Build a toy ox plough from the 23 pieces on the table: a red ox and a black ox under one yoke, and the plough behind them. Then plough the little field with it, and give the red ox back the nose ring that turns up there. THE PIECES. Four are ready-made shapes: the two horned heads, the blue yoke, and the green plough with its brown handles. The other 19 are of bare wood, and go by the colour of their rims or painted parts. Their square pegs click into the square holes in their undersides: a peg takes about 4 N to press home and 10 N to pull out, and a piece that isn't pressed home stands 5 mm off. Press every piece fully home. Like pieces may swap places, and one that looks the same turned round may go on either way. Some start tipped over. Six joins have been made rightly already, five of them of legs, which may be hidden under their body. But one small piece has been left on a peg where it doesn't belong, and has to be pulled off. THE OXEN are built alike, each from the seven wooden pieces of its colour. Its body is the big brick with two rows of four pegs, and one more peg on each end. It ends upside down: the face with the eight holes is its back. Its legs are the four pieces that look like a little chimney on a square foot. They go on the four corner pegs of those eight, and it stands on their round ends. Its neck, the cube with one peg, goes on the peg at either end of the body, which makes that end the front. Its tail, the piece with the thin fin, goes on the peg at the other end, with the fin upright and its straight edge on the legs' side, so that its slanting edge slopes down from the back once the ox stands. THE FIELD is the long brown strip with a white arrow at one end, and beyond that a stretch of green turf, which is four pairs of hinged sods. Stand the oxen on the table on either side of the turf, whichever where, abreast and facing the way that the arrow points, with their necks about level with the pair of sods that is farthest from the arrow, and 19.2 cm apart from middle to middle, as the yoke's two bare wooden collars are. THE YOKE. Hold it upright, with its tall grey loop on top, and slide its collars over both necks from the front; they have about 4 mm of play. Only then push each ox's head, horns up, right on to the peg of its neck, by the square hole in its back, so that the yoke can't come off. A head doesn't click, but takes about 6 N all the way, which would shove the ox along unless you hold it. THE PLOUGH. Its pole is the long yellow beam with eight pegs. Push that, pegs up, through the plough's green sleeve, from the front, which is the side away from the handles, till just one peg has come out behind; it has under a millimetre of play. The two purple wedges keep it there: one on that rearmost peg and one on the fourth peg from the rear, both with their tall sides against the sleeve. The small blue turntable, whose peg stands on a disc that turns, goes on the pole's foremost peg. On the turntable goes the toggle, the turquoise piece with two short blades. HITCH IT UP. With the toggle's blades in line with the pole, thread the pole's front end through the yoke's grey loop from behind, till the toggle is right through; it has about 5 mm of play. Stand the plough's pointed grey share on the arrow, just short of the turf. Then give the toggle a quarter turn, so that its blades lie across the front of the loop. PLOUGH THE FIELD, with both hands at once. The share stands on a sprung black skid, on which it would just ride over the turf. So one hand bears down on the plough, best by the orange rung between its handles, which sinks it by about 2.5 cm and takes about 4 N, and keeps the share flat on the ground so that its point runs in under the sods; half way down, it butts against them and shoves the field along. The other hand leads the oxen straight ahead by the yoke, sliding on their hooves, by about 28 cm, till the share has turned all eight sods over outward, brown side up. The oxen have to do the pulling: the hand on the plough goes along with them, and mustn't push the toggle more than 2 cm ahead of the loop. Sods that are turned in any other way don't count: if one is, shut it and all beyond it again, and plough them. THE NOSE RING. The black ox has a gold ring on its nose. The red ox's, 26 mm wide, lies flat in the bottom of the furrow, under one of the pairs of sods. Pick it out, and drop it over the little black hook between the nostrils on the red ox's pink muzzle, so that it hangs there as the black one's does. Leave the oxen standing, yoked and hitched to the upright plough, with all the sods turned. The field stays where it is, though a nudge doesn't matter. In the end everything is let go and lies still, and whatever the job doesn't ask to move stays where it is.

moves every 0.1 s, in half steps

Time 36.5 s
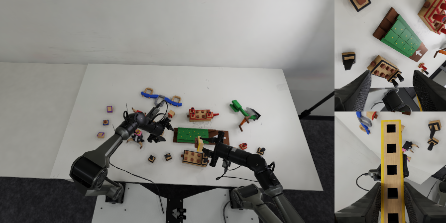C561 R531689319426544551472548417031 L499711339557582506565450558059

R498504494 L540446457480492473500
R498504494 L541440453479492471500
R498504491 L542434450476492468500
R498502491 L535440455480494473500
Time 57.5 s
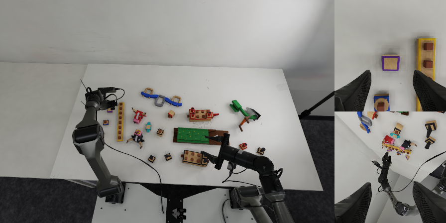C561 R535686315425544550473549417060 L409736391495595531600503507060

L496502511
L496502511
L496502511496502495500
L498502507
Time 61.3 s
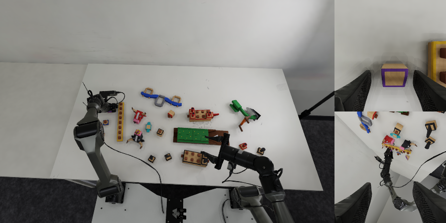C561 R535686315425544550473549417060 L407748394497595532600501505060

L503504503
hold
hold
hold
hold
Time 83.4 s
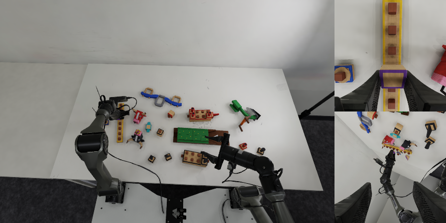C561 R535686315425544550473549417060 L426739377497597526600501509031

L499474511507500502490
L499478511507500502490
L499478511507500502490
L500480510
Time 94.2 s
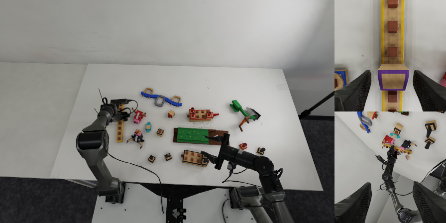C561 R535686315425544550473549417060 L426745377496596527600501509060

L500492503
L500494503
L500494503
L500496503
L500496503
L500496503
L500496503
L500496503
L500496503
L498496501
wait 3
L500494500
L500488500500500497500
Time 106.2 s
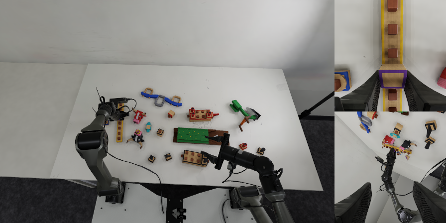C561 R535686315425544550473549417060 L426744377499596526600499508030

L504574439470500499490
L505568441472500497490
L504564445473500499490
L501532470486500499490
L497502497498500501490
L499502498500500500490
L498498501501500502490
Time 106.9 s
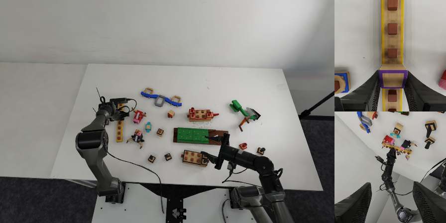C561 R535686315425544550473549417060 L426745378499596527600499507030

hold
L499500496
L499500496
L499500496
L501500494
L499500496
L499500496
L499500496
L499500496
L499500496
L501500494
L499500496
L499500496
L499500496497498500530
L501500494497498500530
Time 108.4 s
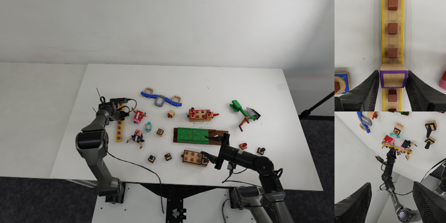C561 R535686315425544550473549417060 L426745378499596527600499507045

L501500494500500500524
L500498497500500500505
hold
L500492503
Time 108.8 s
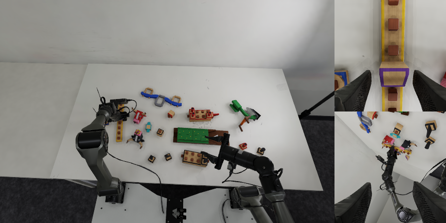C561 R535686315425544550473549417060 L426746377499597526600499508059

L500492503
L500494503
L500492503
L500492503
L500494503
L500494503
L500492503
L500492503
L500494503
L500494503
L500492503
L500492503
L500494503
L501494504
L499468496
L497442487
L473434483497498500500
L450436484494496502500
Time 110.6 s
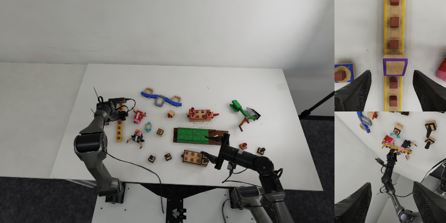C561 R535686315425544550473549417060 L424740375499597524600499509059

L430454485493496504500
L430468485493496504500
L439478489494498502500
L451484491494498502500
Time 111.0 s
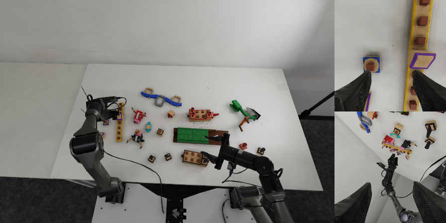C561 R535686315425544550473549417060 L413736373497598520599500512059

L465488495
L472494495496500501500
L476498496
L477500498497500500500
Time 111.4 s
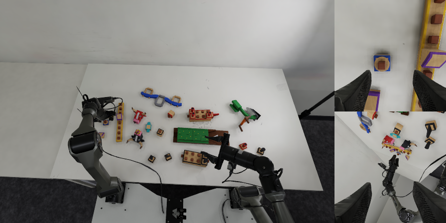C561 R535686315425544550473549417060 L409737371497598517599501513059

L479500499
L482498500
L482498500498500501500
L482498500
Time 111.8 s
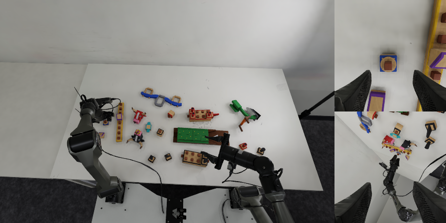C561 R535686315425544550473549417060 L406738371497599516599501513059

L487496500
L493492501
L494490502
L497490503
L497490503
L497490503
L497490503
L497490503
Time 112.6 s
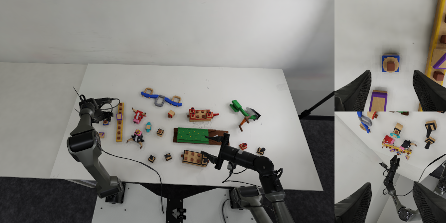C561 R535686315425544550473549417060 L405739371497599515599501513059

L496492501
L497494500
L498496501
L498496501
L498496501
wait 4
L498512501
L498526504
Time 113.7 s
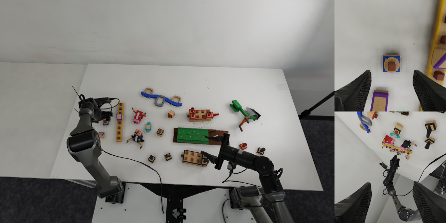C561 R535686315425544550473549417060 L405738371497599516599501513059

L498538504500500500500
L498542504
L500538503
L500526503
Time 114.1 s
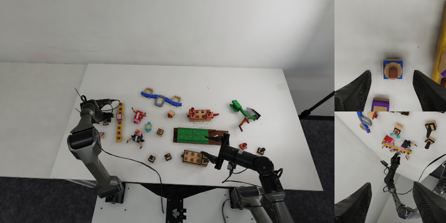C561 R535686315425544550473549417060 L404743372496599515599502513059

L501522502
L501522502
L501526502
L501526502
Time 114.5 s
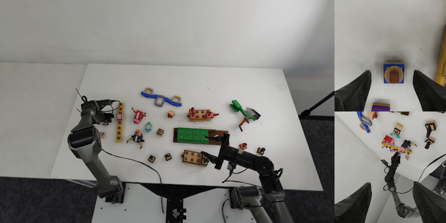C561 R535686315425544550473549417060 L404746372496599515599502513059

L503526500
L503520500
L504514499
L504510499
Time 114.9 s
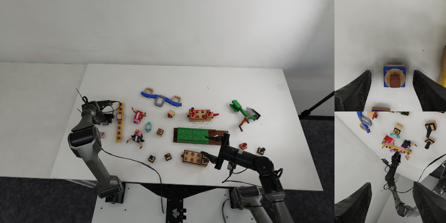C561 R535686315425544550473549417060 L404747373496599515599502513059

L504510499
L504510499
L504510499
L504510499
L504508499
L504506499
L502504499
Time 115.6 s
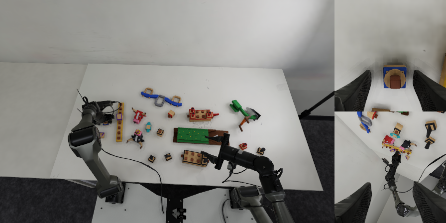C561 R535686315425544550473549417060 L404748372496599515599502513059

L503504500
L503502500
L504502499
L503502500
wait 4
L503502500499500498460
L503502500499500498460
L502500499500500500460
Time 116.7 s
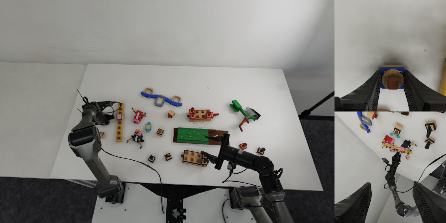C561 R535686315425544550473549417060 L404749372496599515599502512030

L501498502500500500471
L501498502500500500471
L500498500500500500471
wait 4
L503472497
L506446495
L525430480
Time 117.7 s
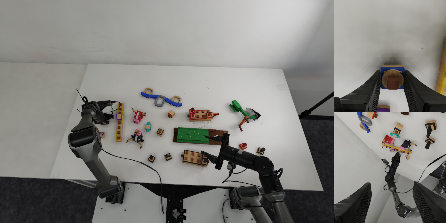C561 R535686315425544550473549417060 L404745372497599515599502512030

L544426466500502500490
L558442451
L565460441500504500490
L558470439
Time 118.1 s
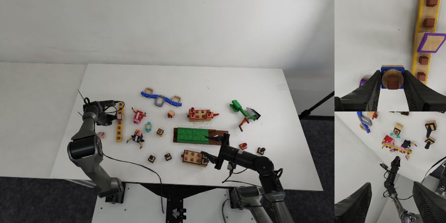C561 R535686315425544550473549417060 L414736364497599516599501511030

L554476437500504500490
L553478435
L551480437
L534486459
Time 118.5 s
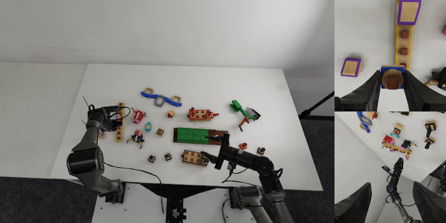C561 R535686315425544550473549417060 L422732354498599516600500509030

L525496464500502503490
L522502464
L523504462
L518502472
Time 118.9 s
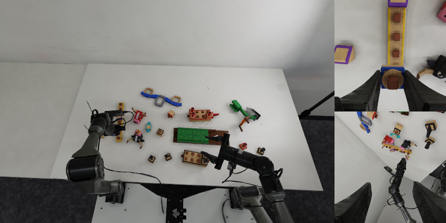C561 R535686315425544550473549417060 L426733348498599515600501508030

L511508485
L505512493
L502514499
L502514499
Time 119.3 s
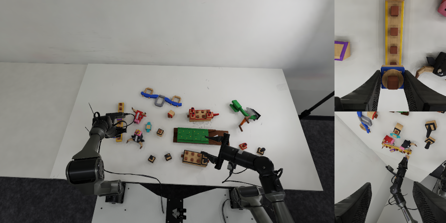C561 R535686315425544550473549417060 L427735346498599515600501508030

L502516499
L502518499
L502514499
L500510500
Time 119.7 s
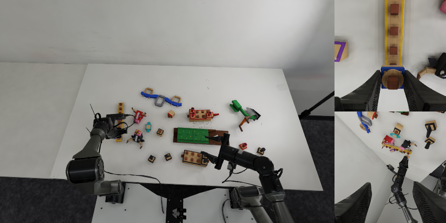C561 R535686315425544550473549417060 L427737346497599516600501508030

L500506500
L500504500
hold
L502504499
hold
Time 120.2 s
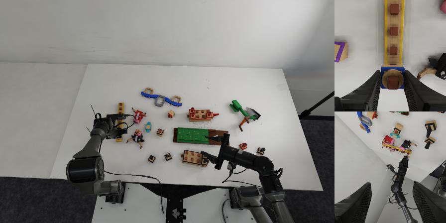C561 R535686315425544550473549417060 L427737346497599516600502508030

hold
hold
hold
L500506500
L502512499
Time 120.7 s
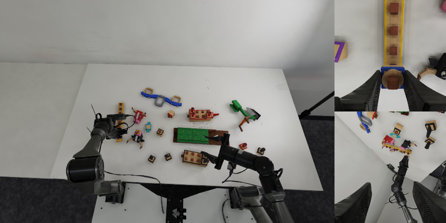C561 R535686315425544550473549417060 L427738346497599516600502508030

L502512499
L501514502
L501514502
L501512502
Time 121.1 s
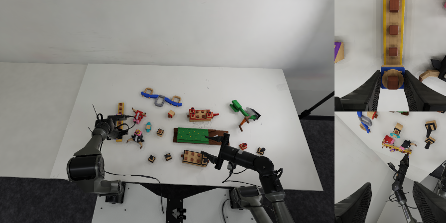C561 R535686315425544550473549417060 L428740346497599516600502508030

L500506500
hold
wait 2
L500504500
L500508500
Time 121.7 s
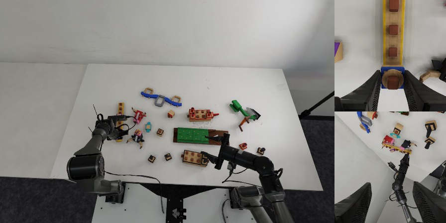C561 R535686315425544550473549417060 L428741346497599516600502508030

L500510500
L500510500
L501510502
L501510502
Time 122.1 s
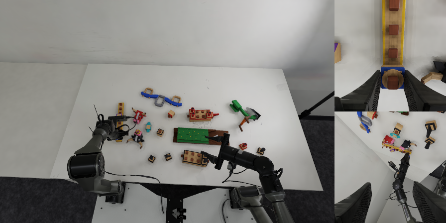C561 R535686315425544550473549417060 L428743346497599516600502508030

L500510500
L500510500
L500506500
hold
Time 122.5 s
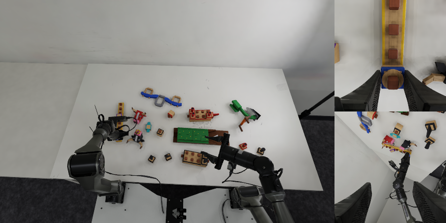C561 R535686315425544550473549417060 L428744346497599516600502508030

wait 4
L502514490496502498490
L502522480490502498490
L503528472487500497490
L505532465485500497490
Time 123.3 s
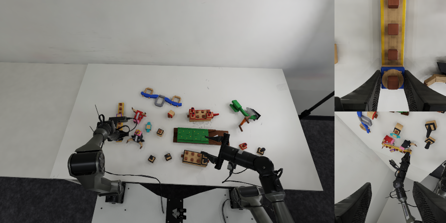C561 R535686315425544550473549417060 L428745346497599516600502507030

L504534461482498497490
L504540455481498495490
L505536459482498497490
L505534462482498497490
L503516482493498498490
L500500500502498499490
L500498503502498499490
L500502503502498499490
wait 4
L500502500502498499530
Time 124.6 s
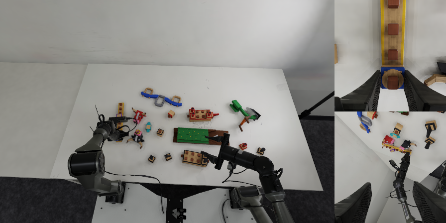C561 R535686315425544550473549417060 L428745346497599516600502507033

L500502500502498499530
L500502500502498499524
L501498502500498497505
hold
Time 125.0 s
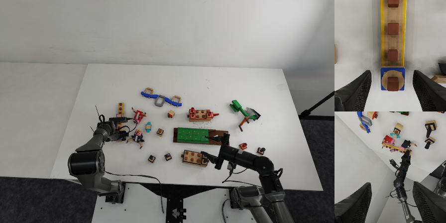C561 R535686315425544550473549417060 L428746346497599516600502507059

L501496502
L501496502
L501494502
L501494502
L501496502
L501494502
L501494502
L501494502
L501494502
L501494502
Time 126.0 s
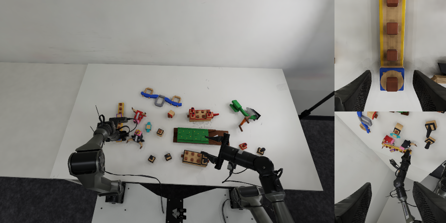C561 R535686315425544550473549417060 L428746346497599516600502507059

L500496503
L498496501
L498496501
L500496500
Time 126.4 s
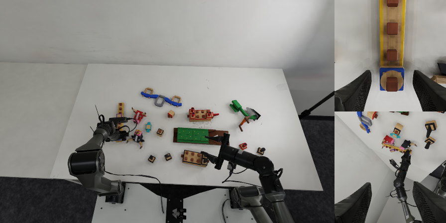C561 R535686315425544550473549417060 L428746346498599516600501507059

L498496501
L502466499
L505438496
L525422511504504502490
L540422526507506502491
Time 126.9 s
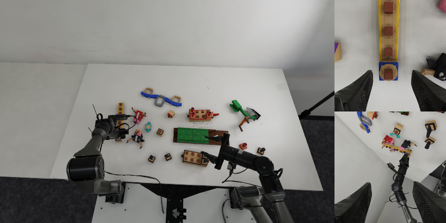C561 R535686315425544550473549417060 L430738347498599517600500507053

L558440538508508501495
L565454544508510501500
L568464545507510499500
L544480528503506500500
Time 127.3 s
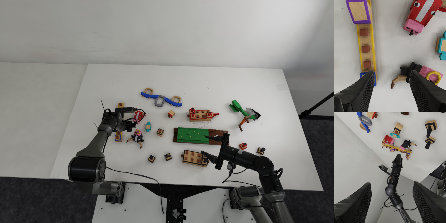C561 R535686315425544550473549417060 L441730355500598522600499501050

L549492524500506503500
L560496523497506503500
L575496528498508501500
L553496521
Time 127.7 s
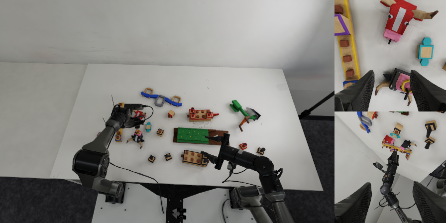C561 R535686315425544550473549417060 L451729359502598522600499497050

L552506516497506503500
L556512514495506504500
L559516511493506504500
L552512509495506504500
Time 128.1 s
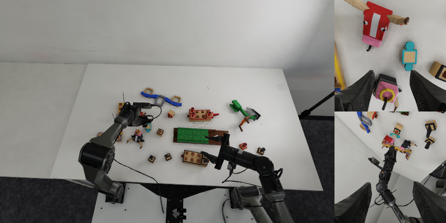C561 R535686315425544550473549417060 L460732361502598519600499494050

L531506506
L522510505
L518514506498502504500
L518514506
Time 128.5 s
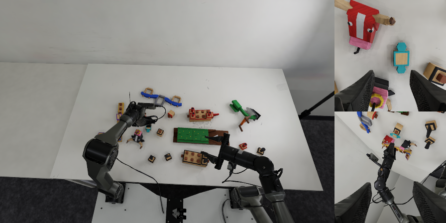C561 R535686315425544550473549417060 L465734361501599517600500493050

L518512506
L516510507500502503500
L515508508
L515508508
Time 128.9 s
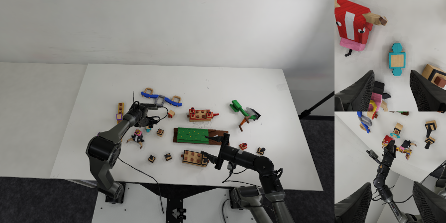C561 R535686315425544550473549417060 L467737361501599515600501492050

L515508508
L512504508
L508500509
L504496507
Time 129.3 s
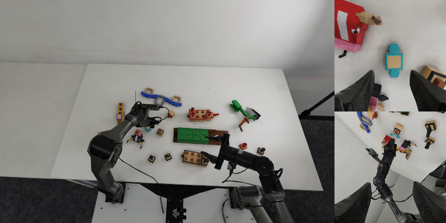C561 R535686315425544550473549417060 L468738361500599514600501492050

L504496507
L504496507
L504496507
L504496507
L502496506
L502496506
L501498504
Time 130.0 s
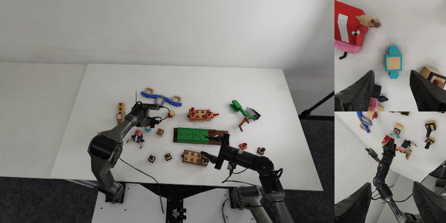C561 R535686315425544550473549417060 L468738362500599516600501492050

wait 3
L504514505500498500500
L505528506500496500500
L505536506
L504534505500496500500
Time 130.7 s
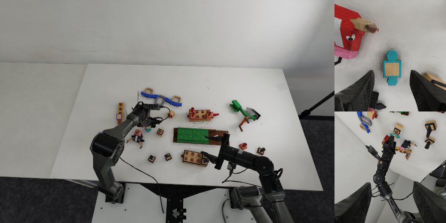C561 R535686315425544550473549417060 L469741364500599516600501493050

L501532502
L499522498
L497520497
L496518495
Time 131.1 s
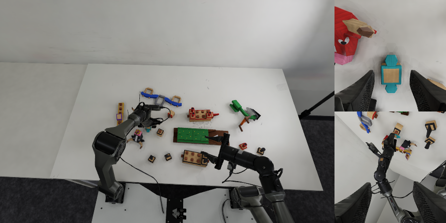C561 R535686315425544550473549417060 L470745365500599517600501494050

L496522495
L496522495
L496522495
L496516495
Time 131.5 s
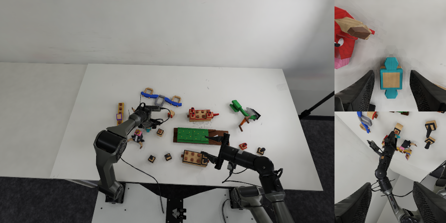C561 R535686315425544550473549417060 L470748365500599517600501494050

L496510495
L495508494
L495506494
L495506494
L496504493
L496504493
L496504495
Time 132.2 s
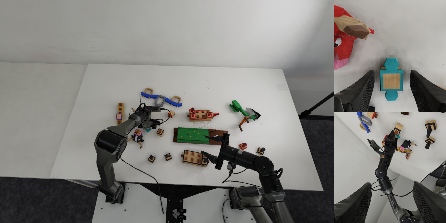C561 R535686315425544550473549417060 L470748365500599516600501494050

L496504495
L496504495
L496502495
L496502495
L496502495
L497502497
L496502495
L497502497
L497502497
L497502497
L497502497
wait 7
L500500500500500500460
L500500500500500500460
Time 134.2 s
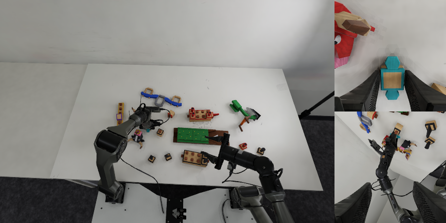C561 R535686315425544550473549417060 L469749364500599516600501494032

L500500500500500500466
L500500500500500500471
L500500500500500500471
L500500500500500500471
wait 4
L498468501
L496434501502498499490
